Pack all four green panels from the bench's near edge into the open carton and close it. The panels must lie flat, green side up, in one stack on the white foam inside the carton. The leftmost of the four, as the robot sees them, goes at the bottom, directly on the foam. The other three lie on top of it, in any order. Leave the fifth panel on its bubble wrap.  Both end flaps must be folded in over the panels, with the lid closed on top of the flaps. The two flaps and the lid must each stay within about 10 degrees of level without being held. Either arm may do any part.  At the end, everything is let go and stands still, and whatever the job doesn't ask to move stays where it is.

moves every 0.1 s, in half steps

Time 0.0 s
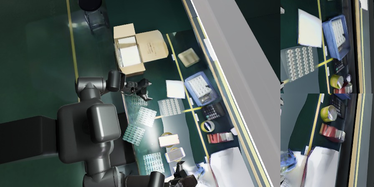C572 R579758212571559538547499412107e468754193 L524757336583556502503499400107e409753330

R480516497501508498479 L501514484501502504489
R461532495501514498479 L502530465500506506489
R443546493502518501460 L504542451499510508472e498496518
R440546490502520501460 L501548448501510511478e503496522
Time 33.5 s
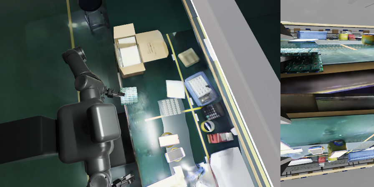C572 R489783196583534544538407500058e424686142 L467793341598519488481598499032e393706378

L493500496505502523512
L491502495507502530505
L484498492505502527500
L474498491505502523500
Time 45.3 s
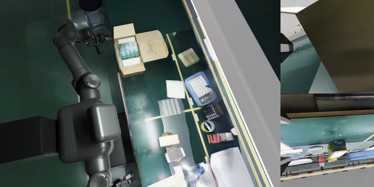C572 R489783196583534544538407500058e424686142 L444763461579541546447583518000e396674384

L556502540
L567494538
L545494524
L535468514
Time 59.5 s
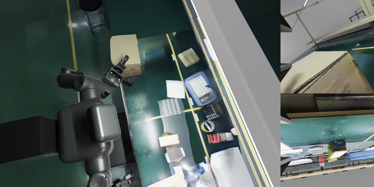C572 R489783196583534544538407500058e424686142 L473731390532526591444583496058e379727346

hold
hold
hold
hold
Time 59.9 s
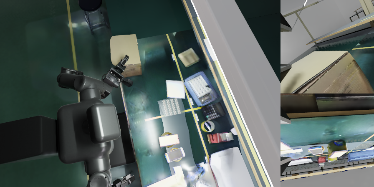C572 R489783196583534544538407500058e424686142 L473731390531526591444583496060e379727346

hold
hold
hold
hold
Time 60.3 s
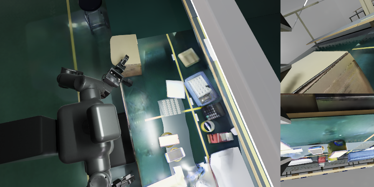C572 R489783196583534544538407500058e424686142 L473731390531526591444583496060e379727346

hold
hold
hold
hold
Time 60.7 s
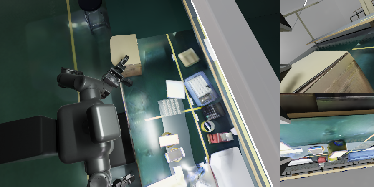C572 R489783196583534544538407500058e424686142 L473731390531526591444583496060e379727346

hold
hold
hold
hold
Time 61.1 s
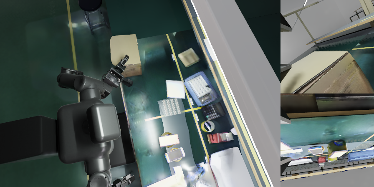C572 R489783196583534544538407500058e424686142 L473731390531526591444583496060e379727346

done
